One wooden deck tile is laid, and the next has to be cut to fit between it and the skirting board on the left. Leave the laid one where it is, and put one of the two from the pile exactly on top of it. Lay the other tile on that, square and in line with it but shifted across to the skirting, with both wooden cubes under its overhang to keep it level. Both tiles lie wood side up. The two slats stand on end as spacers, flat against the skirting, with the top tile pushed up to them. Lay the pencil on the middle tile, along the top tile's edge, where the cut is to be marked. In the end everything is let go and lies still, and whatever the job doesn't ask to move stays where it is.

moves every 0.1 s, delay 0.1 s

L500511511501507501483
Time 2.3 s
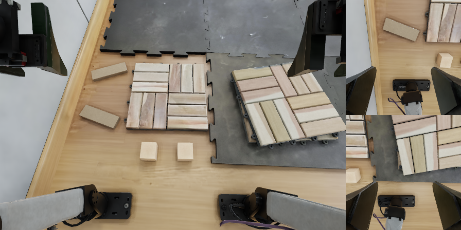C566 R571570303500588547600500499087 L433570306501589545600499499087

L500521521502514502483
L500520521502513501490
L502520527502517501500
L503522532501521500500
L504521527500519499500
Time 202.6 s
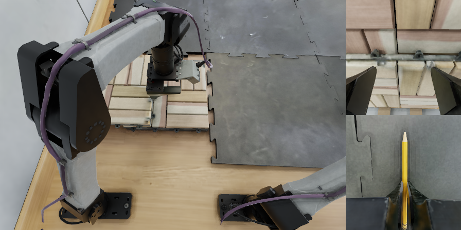C566 R672638324504581559600496498006 L486621330500600502497502400086

R510504498498501495495 L527463492506498489500
R510504498498501495495 L525466487505496488500
R510504498498501495495 L527472489505495488500
R508492497498501495495 L521480486506490488500
R506481496498501495495 L515489484508484487500
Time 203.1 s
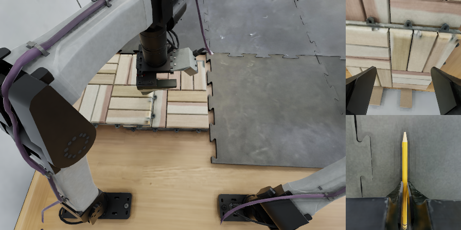C566 R672638324504581559600496498006 L481606324499600505504505400086

R499470496499501494495 L509496480508480487500
R491459496499501495495 L508498484509477486500
R476458498500501496495 L511501494511478485500
R465457500501501496495 L514503499511480485500
R461455506503500496495 L518505503511483485500
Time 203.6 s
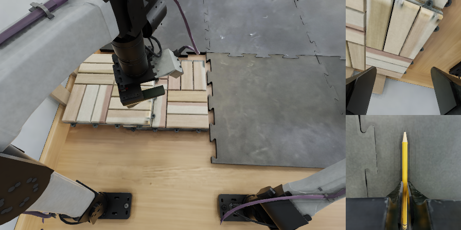C566 R668638320503584554600498497006 L470600310496600509530509405086

R463453516506500494495 L519504504511484484500
R467451520509500492495 L518503505511484484500
R471450520511501491495 L518503505511485484500
R472449521512501491495 L517502505512485484500
R475448523513502489495 L516502505512485484500
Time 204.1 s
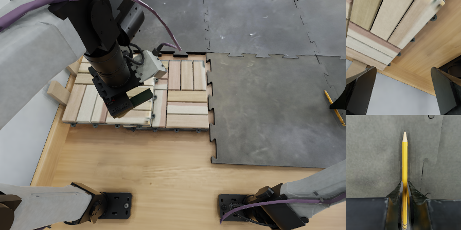C566 R647638318495588548600508498006 L462599302496599513552513415086

R477449524513502489495 L516502507512486484500
R475449524513502490495 L516501508512486484500
R474450525514502490495 L515501508512486484500
R474452523513502491495 L515501509512487484500
R472453523513502491495 L514501509513487484500
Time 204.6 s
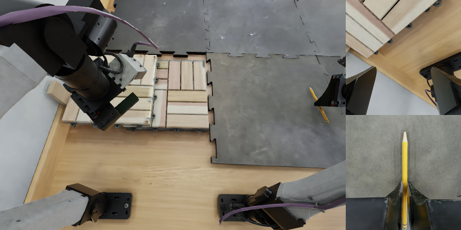C566 R630635319493588548599510497006 L454598293497598518570515430086

R472454523514502491495 L514500510513487483500
R471455522514502492495 L514500511513488483500
R471455522514502492495 L513499512513488483500
R470456524515502493495 L513499511513488482500
R470457523515502493495 L514499512513489482500
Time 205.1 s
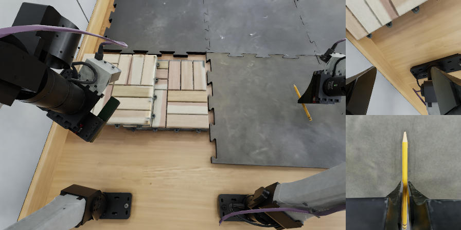C566 R614632320491588547599511497006 L446596286496597524585517449086

R469458523515503494495 L513498512514490482500
R468458523515503494495 L513497512513491481500
R469459523515503494495 L513497513513492481500
R467459523515503495495 L512496513513492481500
R466459523515503495495 L511497512513493481500
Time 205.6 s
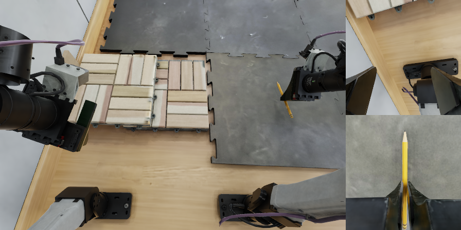C566 R597629322490588546599513497006 L438595279495595532595515472086

R467460522516503496495 L510496513513493481500
R466461522516503497495 L515496520512499483500
R465461522516504497495 L520497527512505486500
R466461523516504498495 L523498532511510488500
R463461523516504498495 L522497534511510489500
